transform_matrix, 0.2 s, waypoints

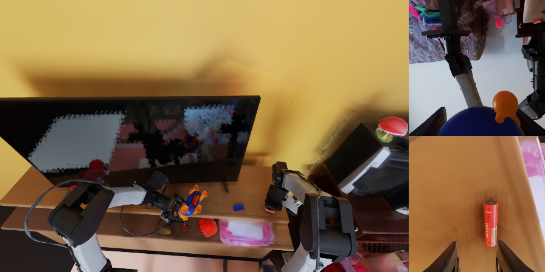R 311 -333 34, 2 0 -100, -92 39 -2, 31. L 216 39 101, -31 -92 -22, 94 -34 9, 53. Camera -57 -34 836, 70 3 -71, 6 -100 2
right matrix: -0.385 -0.923 0.018 0.311 -0.923 0.385 0.002 -0.333 -0.009 -0.016 -1.000 0.034; gripper: 0.031
left matrix: 0.155 0.938 -0.311 0.216 0.179 -0.337 -0.925 0.039 -0.972 0.088 -0.220 0.101; gripper: 0.053

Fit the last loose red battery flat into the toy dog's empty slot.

right matrix: -0.377 -0.926 -0.017 0.300 -0.926 0.377 0.003 -0.332 0.003 0.017 -1.000 0.018; gripper: 0.032
left matrix: 0.155 0.938 -0.311 0.216 0.179 -0.336 -0.925 0.039 -0.972 0.088 -0.220 0.102; gripper: 0.014
